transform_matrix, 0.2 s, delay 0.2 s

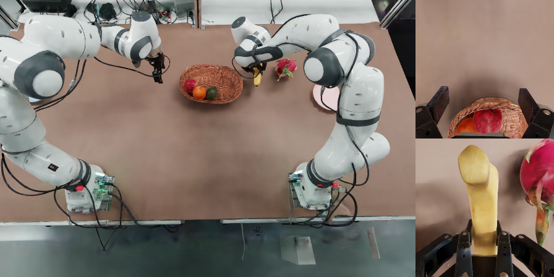R 565 -324 71, -8 -44 -90, -18 -88 44, 33. L 501 187 142, -1 -4 -100, 100 -5 0, 85. Camera -233 -20 1101, 37 -2 -93, -2 -100 1
right matrix: 0.981 -0.175 -0.082 0.565 -0.194 -0.878 -0.437 -0.324 0.004 0.445 -0.896 0.071; gripper: 0.033
left matrix: 0.053 0.999 -0.006 0.501 0.998 -0.053 -0.043 0.187 -0.043 -0.004 -0.999 0.142; gripper: 0.085

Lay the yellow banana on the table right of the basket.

right matrix: 0.980 -0.176 -0.090 0.561 -0.198 -0.881 -0.430 -0.323 -0.004 0.439 -0.898 0.075; gripper: 0.000
left matrix: 0.094 0.996 0.002 0.501 0.996 -0.094 0.001 0.115 0.002 0.002 -1.000 0.145
